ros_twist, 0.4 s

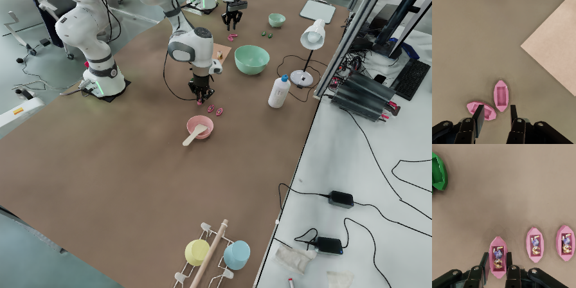R 459 -397 46, -1 0 -100, 100 -1 -1, 25. L 326 250 71, 11 -8 -99, -63 -78 0, 37. Camera 861 -1142 883, -21 53 -82, 89 45 6

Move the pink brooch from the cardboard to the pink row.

right_twist: {linear: {x: 0.006, y: -0.009, z: -0.030}, angular: {x: 0.00, y: 0.00, z: -0.01}}
right_gripper: {position: 0.000}
left_twist: {linear: {x: -0.003, y: -0.003, z: -0.015}, angular: {x: -0.01, y: 0.01, z: 0.04}}
left_gripper: {position: 0.036}
